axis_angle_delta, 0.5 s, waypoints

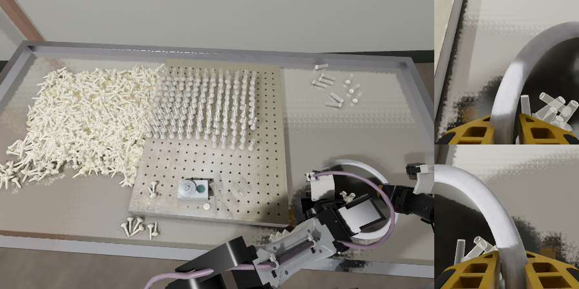R 283 -464 61, 64 25 -72, 1 -95 -32, 12. L 279 -274 61, 65 -26 -72, -3 -95 32, 13. Camera 103 18 701, 47 -2 -88, -4 -100 0

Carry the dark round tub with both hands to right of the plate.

right position: 0.0 0.1 -0.1; rotation: 0.67 -0.70 -0.24 2.0; gripper: 0.6
left position: 0.3 0.1 0.0; rotation: -0.15 -0.16 0.98 1.3; gripper: 0.6
